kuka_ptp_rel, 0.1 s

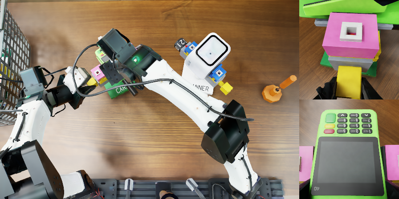R joints 47 125 116 -51 6 9, 384 139 167, 42 31 -85, 60 -80 1, 73. L joints 21 88 46 -23 47 58, 340 244 109, 54 -59 -60, -75 -66 -3, 25. Camera 30 32 906, 30 1 -95, 0 -100 -1

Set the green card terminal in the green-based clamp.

R: PTP_REL {A1 0.16, A2 -0.25, A3 -0.76, A4 0.45, A5 0.13, A6 0.10}
R: GRIP(102.4)
L: PTP_REL {A1 -0.05, A2 0.11, A3 0.26, A4 -0.41, A5 -0.11, A6 -0.01}
L: GRIP(20.7)
